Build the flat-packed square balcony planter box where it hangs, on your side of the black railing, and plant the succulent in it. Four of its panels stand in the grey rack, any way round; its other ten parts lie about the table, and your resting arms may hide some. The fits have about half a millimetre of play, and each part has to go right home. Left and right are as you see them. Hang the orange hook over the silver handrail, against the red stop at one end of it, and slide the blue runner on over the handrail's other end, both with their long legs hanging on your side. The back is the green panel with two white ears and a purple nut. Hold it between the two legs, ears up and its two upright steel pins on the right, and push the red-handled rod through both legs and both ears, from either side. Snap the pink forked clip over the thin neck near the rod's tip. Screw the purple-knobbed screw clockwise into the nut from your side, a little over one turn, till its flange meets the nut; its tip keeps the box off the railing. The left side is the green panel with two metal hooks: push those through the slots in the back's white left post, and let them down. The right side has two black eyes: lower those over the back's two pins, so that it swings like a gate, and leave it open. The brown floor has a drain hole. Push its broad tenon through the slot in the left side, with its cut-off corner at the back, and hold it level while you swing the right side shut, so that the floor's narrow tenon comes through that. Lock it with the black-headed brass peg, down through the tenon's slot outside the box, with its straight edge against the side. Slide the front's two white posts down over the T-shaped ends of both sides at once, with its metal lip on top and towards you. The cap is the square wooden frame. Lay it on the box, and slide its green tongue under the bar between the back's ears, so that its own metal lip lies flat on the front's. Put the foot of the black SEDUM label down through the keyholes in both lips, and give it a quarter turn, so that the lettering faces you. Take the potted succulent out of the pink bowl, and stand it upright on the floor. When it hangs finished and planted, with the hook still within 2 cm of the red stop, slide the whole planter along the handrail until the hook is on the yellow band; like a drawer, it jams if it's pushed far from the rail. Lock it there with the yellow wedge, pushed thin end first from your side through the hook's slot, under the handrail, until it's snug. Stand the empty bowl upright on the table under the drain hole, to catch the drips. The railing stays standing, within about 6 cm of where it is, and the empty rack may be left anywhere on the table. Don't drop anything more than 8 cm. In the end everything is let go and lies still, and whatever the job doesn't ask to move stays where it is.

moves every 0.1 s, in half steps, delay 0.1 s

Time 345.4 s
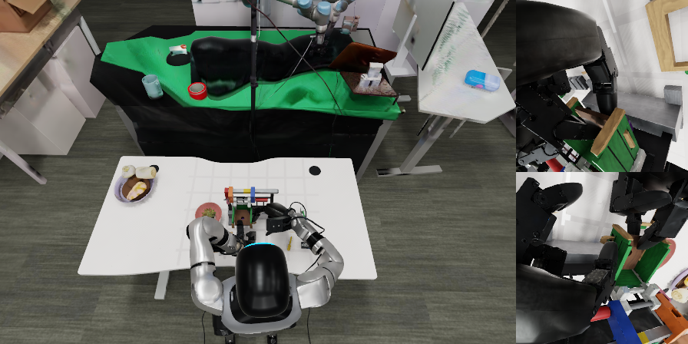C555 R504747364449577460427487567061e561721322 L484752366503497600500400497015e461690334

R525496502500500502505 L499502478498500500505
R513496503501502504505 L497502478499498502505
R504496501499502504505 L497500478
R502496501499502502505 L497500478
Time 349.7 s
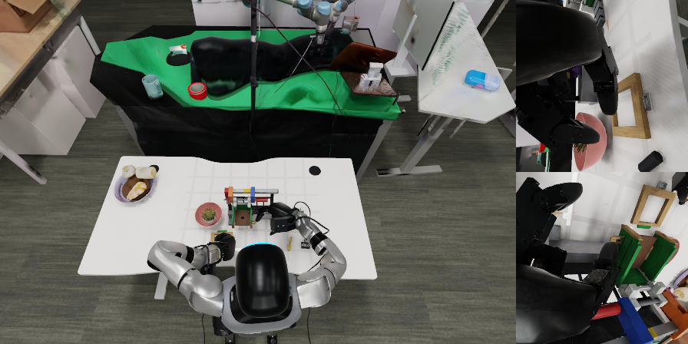C555 R508746364449576461427486567061e563720321 L458761347441564550424435493023e433694317

L483504506491468471500e484504475
L483502508492470473500
L484500510494470473500
L483502508491468471500
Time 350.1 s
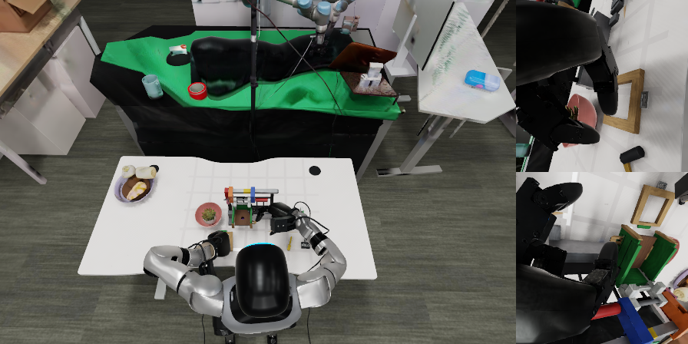C555 R508746364449576461427486567061e563720321 L454762347444576533417447482023e430695313

L481504508491468471500
L482504510491468471500
L482502510492468473500
L482502510492468473500
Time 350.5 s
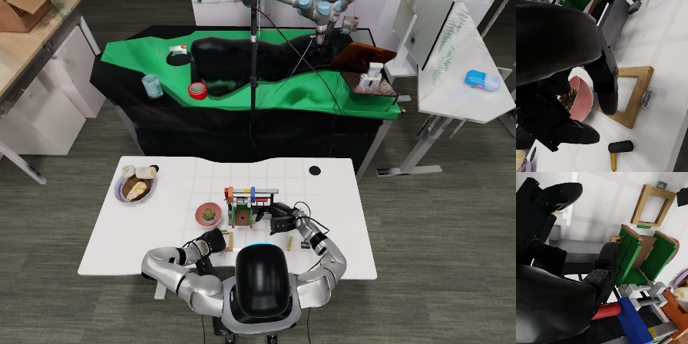C555 R508746364449576461427486567061e563720321 L451764347452586517414459469024e429695311

L482502512492468473500
L482502512492468473500
L487498513496478482500
L489498513496478482500
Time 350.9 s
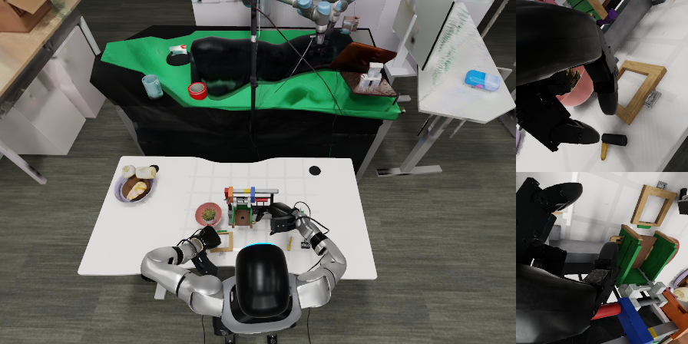C555 R508746364449576461427486567061e563720321 L448766347464593503416468457024e428695310

L487498513495474481500
L486498511496478482500
L489498515497478480500
L489500515495476479500
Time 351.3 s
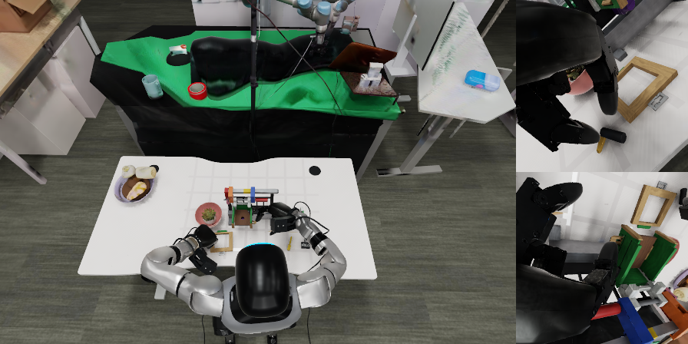C555 R508746364449576461427486567061e563720321 L446767347473596494419474448024e428696309

L489500515498478482500
L493494514502488491500
L496492511503494497500
L498492511
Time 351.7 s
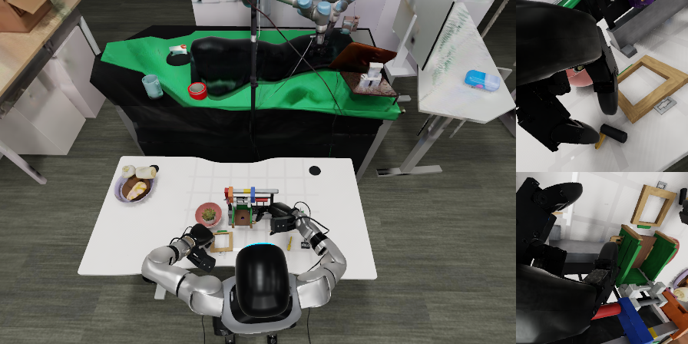C555 R508746364449576461427486567061e563720321 L444768347481598489422478441024e429697309

L496492511
L496492511
L498494509
L497496507
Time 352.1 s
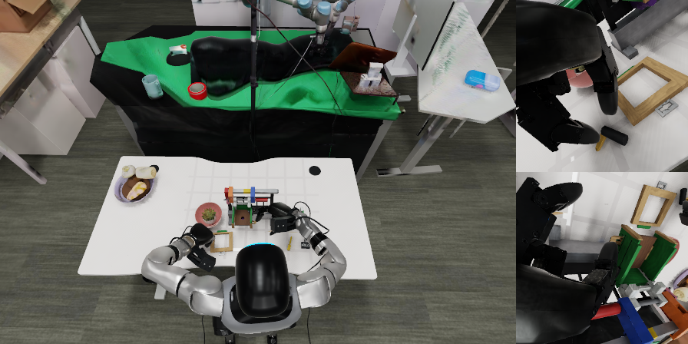C555 R508746364449576461427486567061e563720321 L445767348482598489423479440024e429697309

L499498504
hold
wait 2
L498512499
L497524497
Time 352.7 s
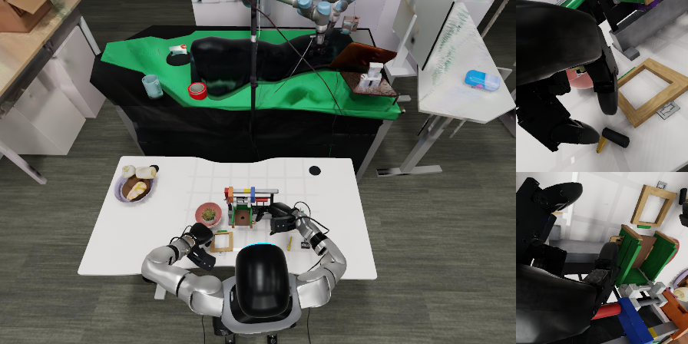C555 R508746364449576461427486567061e563720321 L445767349482598490423480440024e429698310

L495526497
L495524495500502500500
L494522493
L496524491
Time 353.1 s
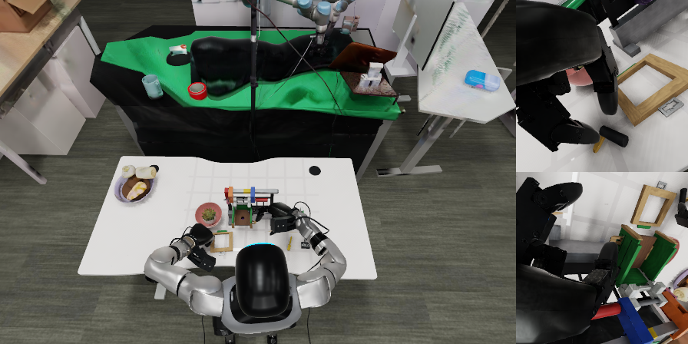C555 R508746364449576461427486567061e563720321 L444771349483598491423481439024e430700310

L496518491
L496518491
L496518491
L496522491
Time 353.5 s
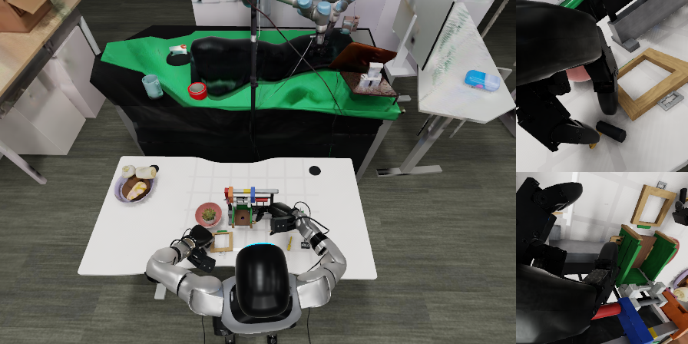C555 R508746364449576461427486567061e563720321 L444773349483598491423481439024e430702311

L496516491
L496510493
L498506492
L498506492
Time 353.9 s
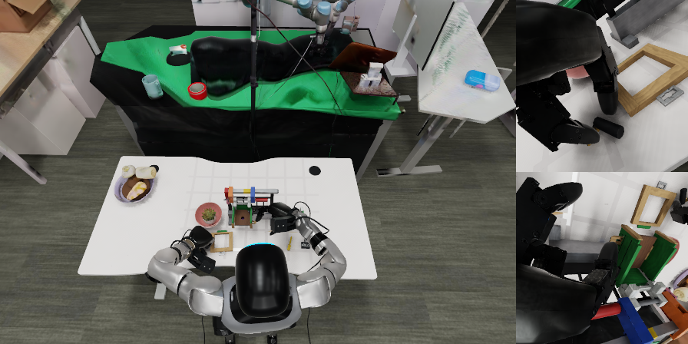C555 R508746364449576461427486567061e563720321 L443775349483598491423481439024e431703311

L500506492
L500506492
L501504494
L499504496
hold
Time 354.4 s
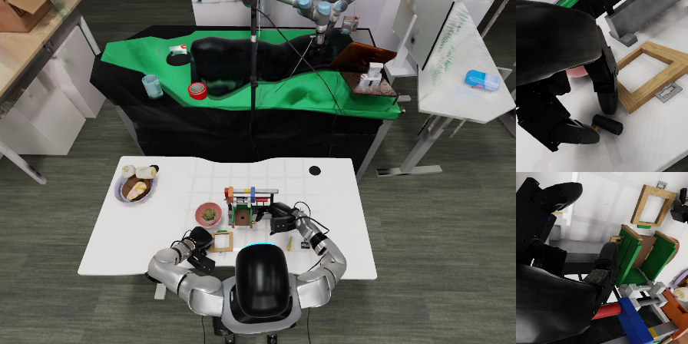C555 R508746364449576461427486567062e563720321 L443775348482598491423480439024e431703311

hold
hold
hold
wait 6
L501502498498500500475
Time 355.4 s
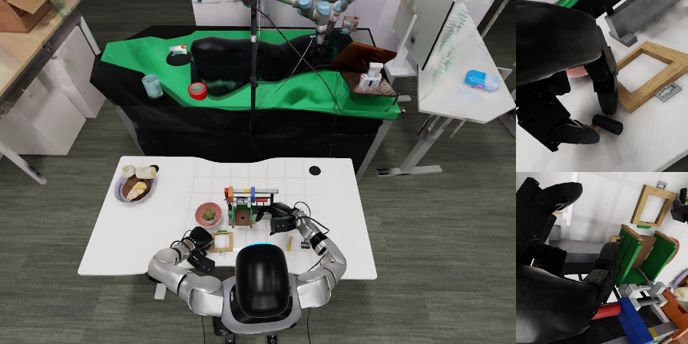C555 R508746364449576461427486567062e563720321 L443775348483598491423481440024e431703311

L501502498498500500475
L500500498498500500485
L498496500500498500493
L498496500500498500493
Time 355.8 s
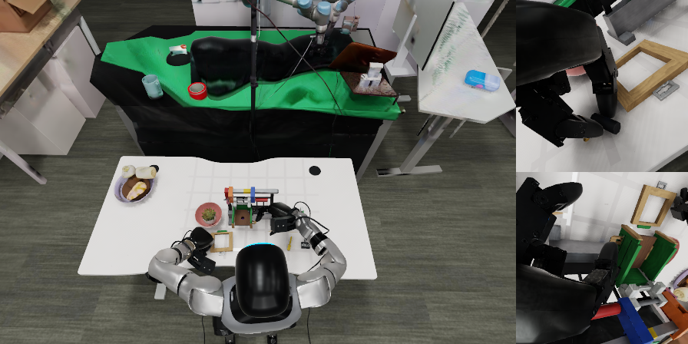C555 R508746364449576461427486567062e563720321 L443776348482598490423480440011e431704311

L499498502500500500493
L499490504
L499482504504500499493
L503466503
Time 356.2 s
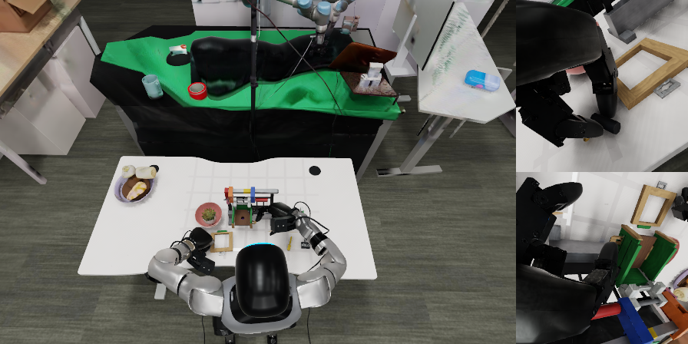C555 R508746364449576461427486567062e563720321 L442775347482598489423479440011e430702310

L506454507
L506444509
L510442506
L510460506
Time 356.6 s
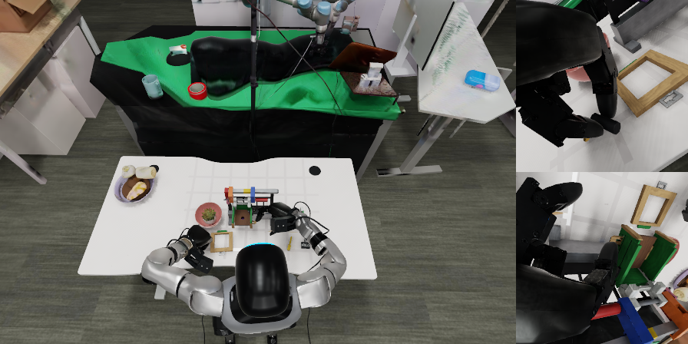C555 R508746364449576461427486567062e563720321 L442768347482598489423479440011e428698309

L512480506
L508492508
L506492509
L504492509
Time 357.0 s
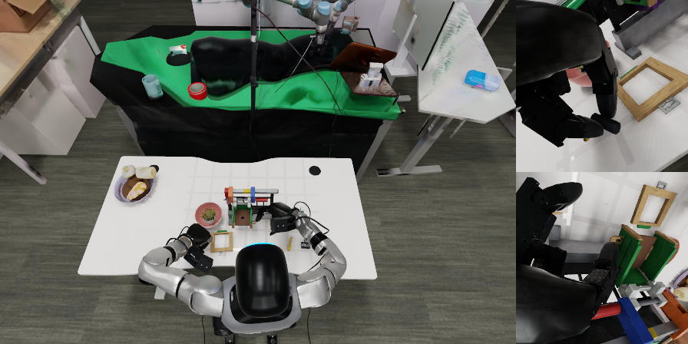C555 R508746364449576461427486567062e563720321 L443765347482598489423479440011e427695308

L504492509
L502494508
L501496504
hold
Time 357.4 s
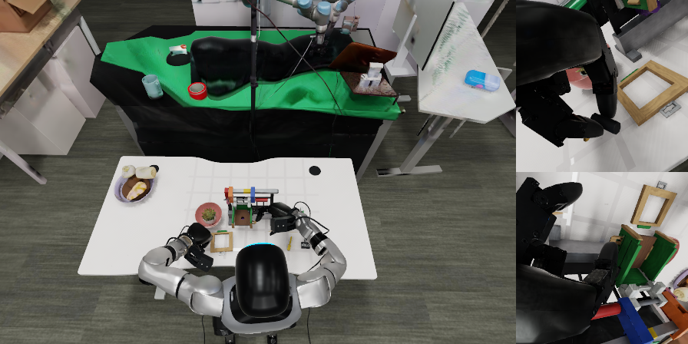C555 R508746364449576461427486567062e563720321 L443764347483598490423480440011e427695308

hold
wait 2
R500500492499504515462 L519478502513504493493
R498498484499508529462 L538456504526508488493
R499496478496514538473 L553442506535510484493
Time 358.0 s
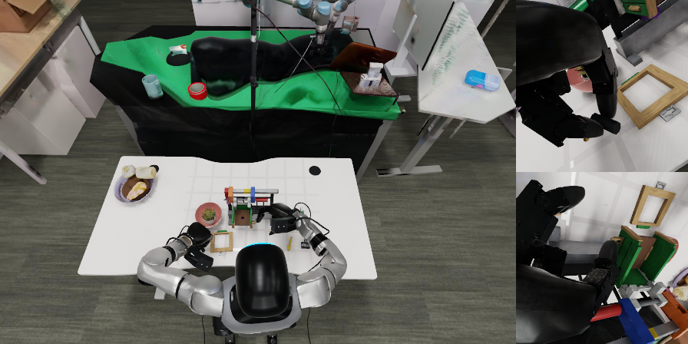C555 R508747363446574461429484568048e563721319 L444762348485599494422484440011e427694307

R499496478495516540487 L561442508537512483493
R497494478493516539500 L562444510539512483493
R498488482493518541500 L563446508537512483493
R501488487490520537500 L563448508537510481493
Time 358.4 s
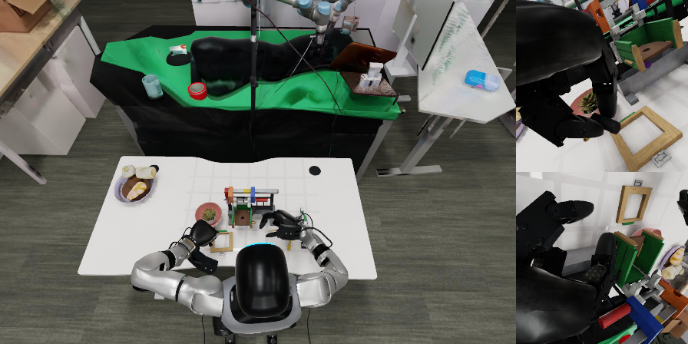C555 R509747359427558465441472576028e564725312 L454752349495598518418506443011e425690303

R503488487490522537500 L564448510537510481493
R504486491490522535500 L564452512537510481493
R504484493490524535500 L565452514537510483493
R503482495490524535500 L569454513537510483493
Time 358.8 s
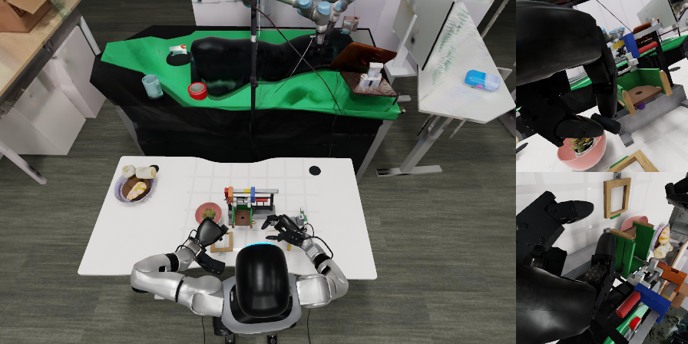C555 R511746357411537474461467586028e564729305 L465742352508591542417529453011e425692303

R505482497490524535500 L569454515537510483493
R505482497489524533500 L572454516537510481493
R508484498489524533500 L570454517537510481493
R508484498487524534500 L570456519537510483493e520550522
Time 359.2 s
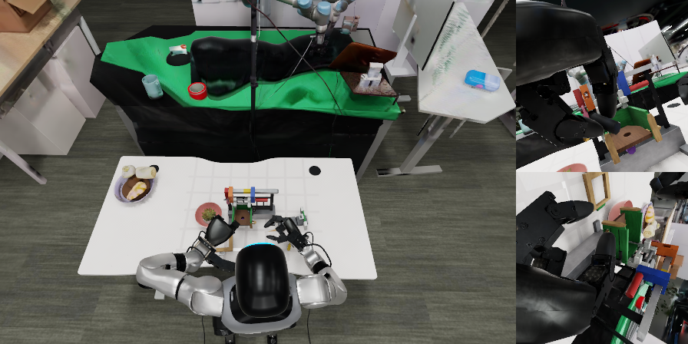C555 R513744357402518488482467593028e563731300 L478734355520578559418547466011e427697306

R508486500487524532500 L570458519539510483493e524552525
R503490497490516521500 L544472514526506490493
R504492499490516521500 L543470519528504489493
R506494499487518524500 L556468520530506487493
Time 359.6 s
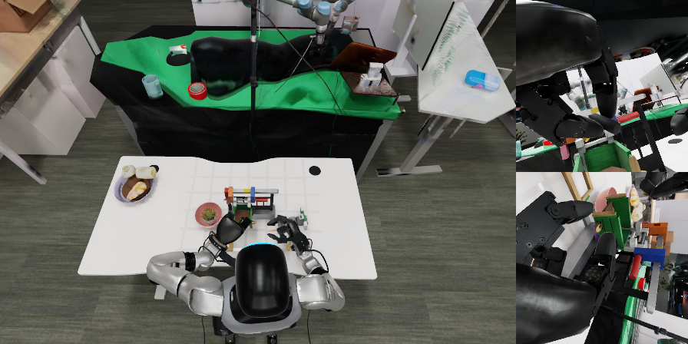C555 R515742358400504499498470595028e561733297 L486730358528566570421557478011e431703310

R503496497490514519500 L547474516524506488493
R503494497490514521500 L543474519526504490493
R503494497487516524500 L556470520532506486493
R501496496488512521500 L549474515526506490493
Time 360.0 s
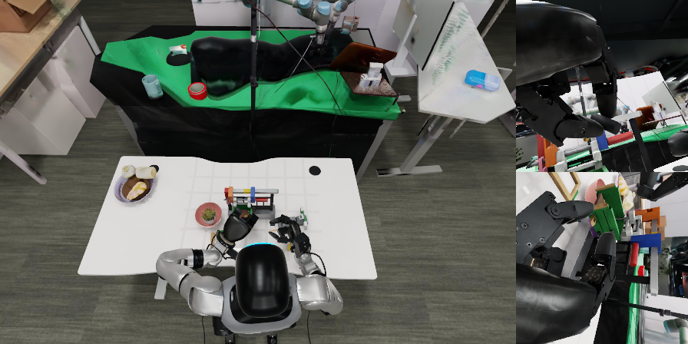C555 R517741358401492510512476596028e559734294 L495726361535553577425565489011e436708315

R503496497488514521500 L546474520526504490493
R504494499487516524500 L556470522530506487493
R501496496488512519500 L551476517524506488493
R501494498488512521500 L546476520526506490493
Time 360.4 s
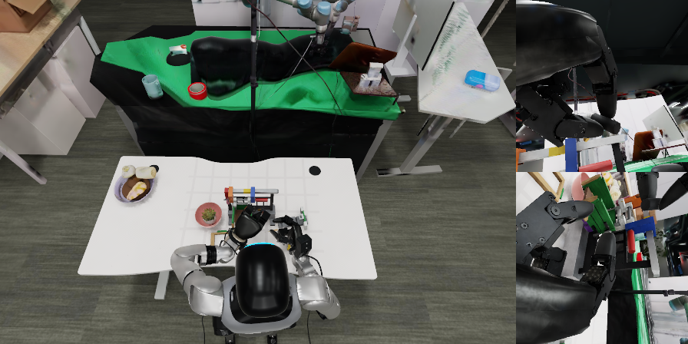C555 R520739359405479523526485595028e557735291 L507722365542536583431572504011e446714320

R503494497487514525500 L556476522528508487493
R501496496488510521500 L549480515522506491493
R501494498489510523500 L521490510511502495493
R501490498486512528500 L503494503
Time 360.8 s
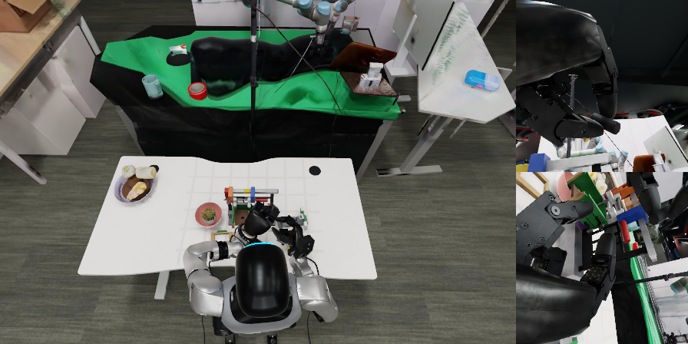C555 R521738360410470532535493593028e555736289 L513720368546524586434574514011e453716323

R504486499486516536500 L505492497
R504480501486514536500 L507494494
R506476501488512538500 L509494494
R506476499492510535500 L505494497
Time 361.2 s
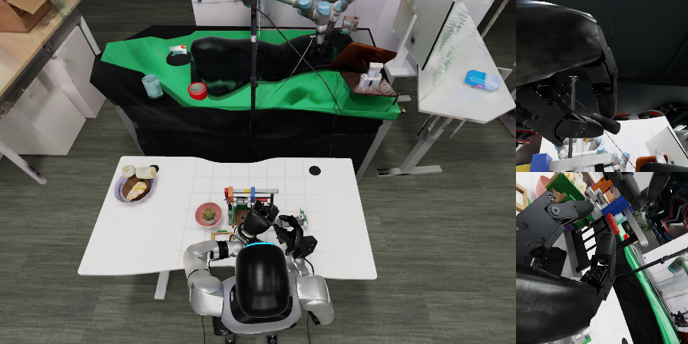C555 R524736361422456544545508589028e552737288 L513719368546523586434574515011e453716323

R500482498494506526500 L503496497
R497484497496502519500 L503498497
R497486495498500517500
R496486493498500517500
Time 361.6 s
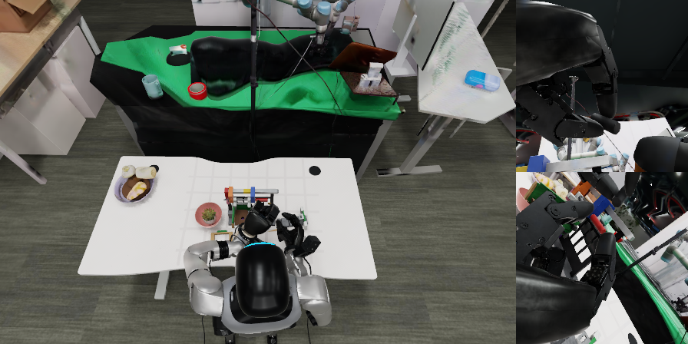C555 R526732363432446549548517586028e551737287 L514719368546523586435574515011e453716323

R494488493497500515500
R494488493499500513500
R494488493499500513500
R492492492498498511500
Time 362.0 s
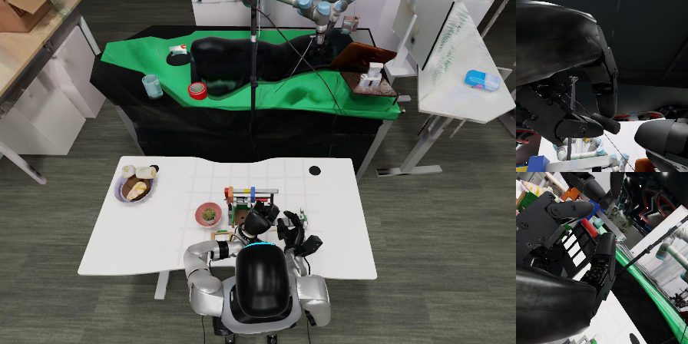C555 R528729363439440551549521584028e550737287 L514719368546523586435574516011e453716323

R490498492497496507500
R488502493
R486504491
R486502491
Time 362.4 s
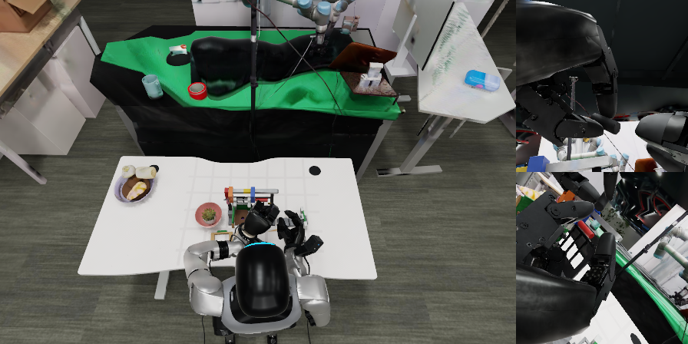C555 R528729363440438551549523584028e550737286 L514719368546523586435574516011e453716323

R486502491
R488502493
R491502496
R495500497
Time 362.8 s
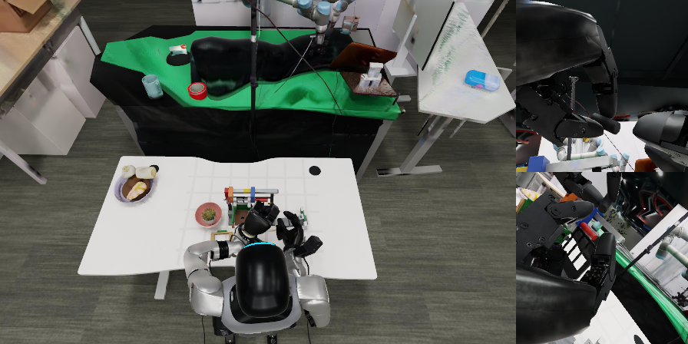C555 R527729362440438551547524585028e550737286 L514719368546522586435574516011e453716323

hold
hold
hold
hold
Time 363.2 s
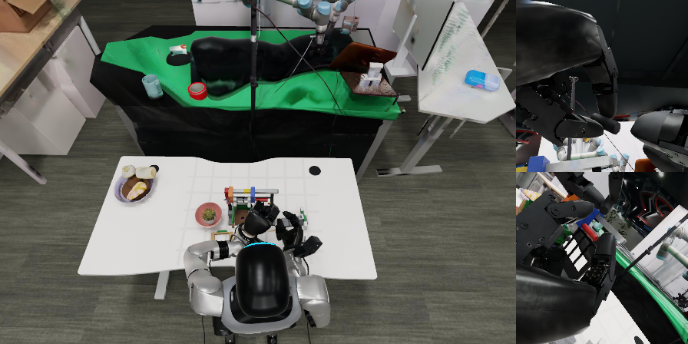C555 R526729362440438551547524585028e549737286 L514719368546522586435574516011e453716323

R493492506502502500500
R484482512
R483478516501504498500
R481478517
R483480514
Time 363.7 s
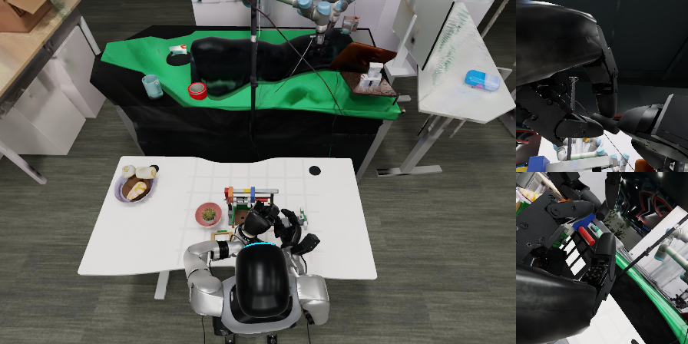C555 R524726364440439551549522584028e548738288 L514719368546522586435574516011e453716323

R484484512
R486486511
R487484513
R490488509
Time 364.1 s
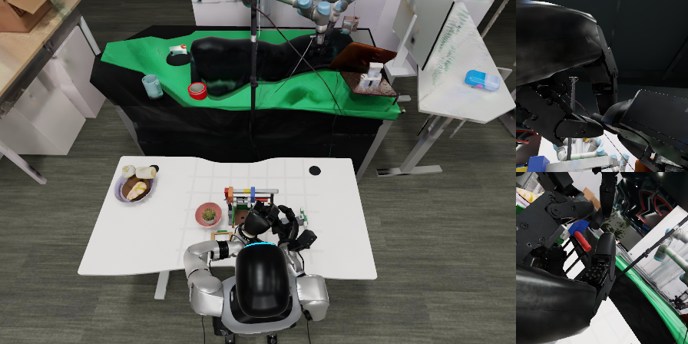C555 R522724366440439551549522584028e547738291 L514719368546522586435574516011e453716323

R495494503
hold
hold
hold
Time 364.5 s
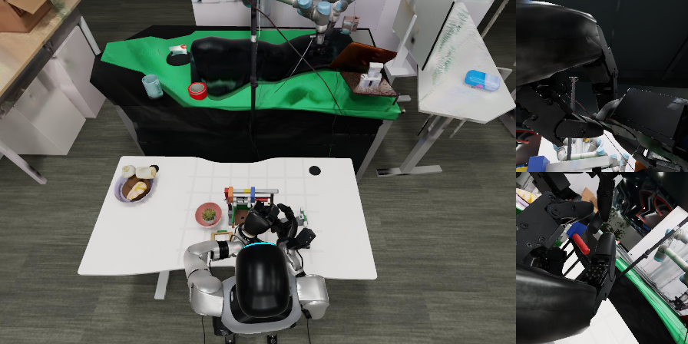C555 R521723367439439551549522584028e546738292 L514719368546522586435574516011e453716323

R499498502500502502474
R499498502502502501474
R500500502502500500485
R502500501500500500492
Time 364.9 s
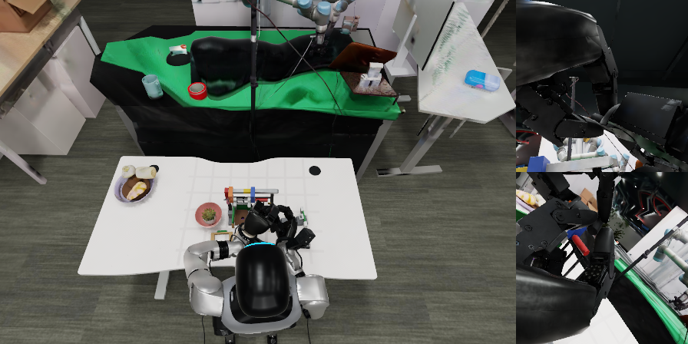C555 R520722367440438551549522584012e546738292 L513719368546522586435574516011e453716323

R502500501500500500492
R500500500500500500492
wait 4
L500500500500500500523
L500500500500500500523
L500500500500500500516
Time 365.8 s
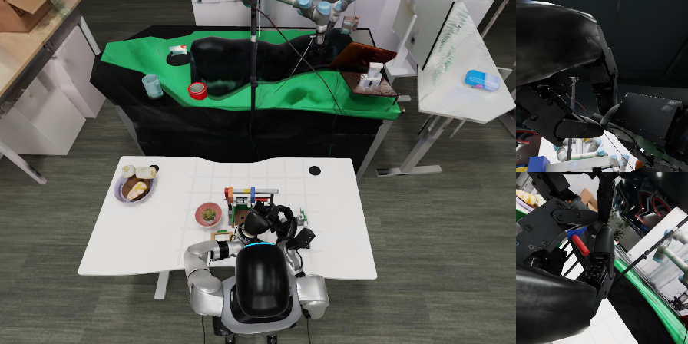C555 R520722367440438551549522584012e546738292 L514719368546522586435574516017e453716323

L498500500500500500511
L498500500500500500508
L500500500500500500507
L500498500500500500506
